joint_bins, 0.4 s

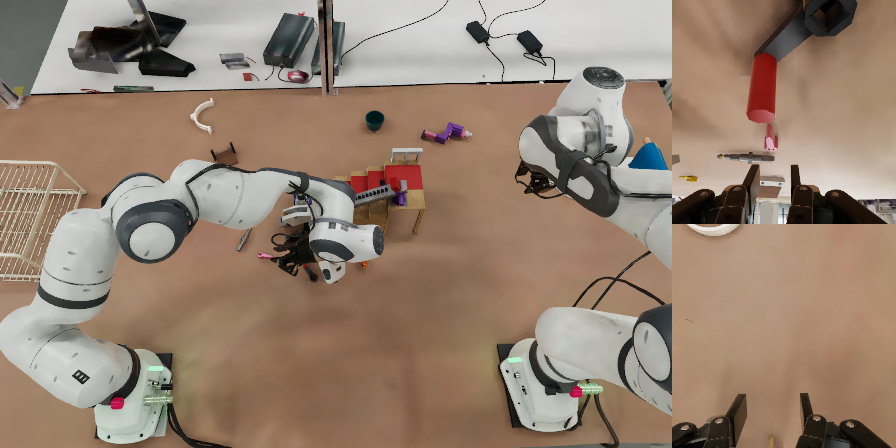R joints -12 -26 16 -144 8 119 82, 403 -484 286, 0 0 -100, -99 -12 1, 48. L joints -33 51 -40 -97 51 80 9, 316 157 64, 16 77 -62, -98 21 0, 29. Camera -157 -10 1206, 44 0 -90, -2 -100 -1

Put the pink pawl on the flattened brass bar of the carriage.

128 128 128 128 128 128 128 138 129 127 127 127 129 129 127 86
